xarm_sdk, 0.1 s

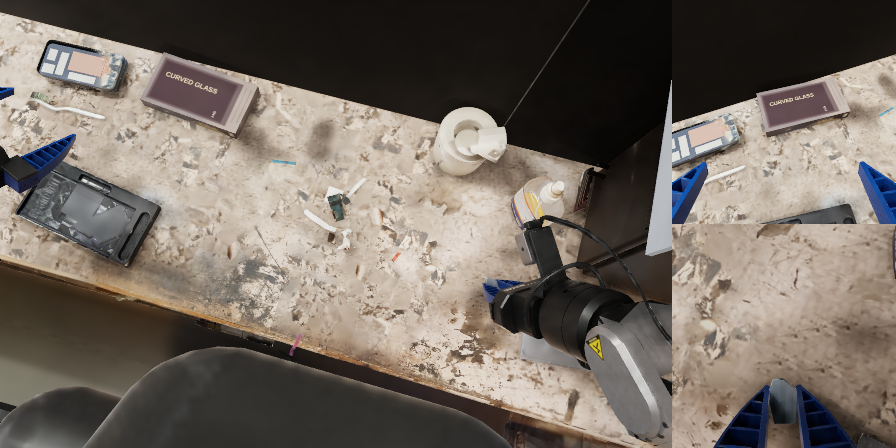R 323 -214 36, 26 38 -88, 51 -83 -21, 17. L 334 419 232, 75 -31 -58, -36 -93 2, 102. Camera 141 -21 905, 24 7 -97, 27 -96 0
right.set_servo_cartesian([323.1, -214.3, 35.8, -166.6, -24.6, 25.9])
right.set_gripper_position(145)
left.set_servo_cartesian([334.5, 419.1, 232.1, 177.5, -54.5, -19.2])
left.set_gripper_position(850)

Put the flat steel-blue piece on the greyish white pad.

right.set_servo_cartesian([304.6, -287.5, 38.8, -172.6, -25.8, 28.5])
right.set_gripper_position(0)
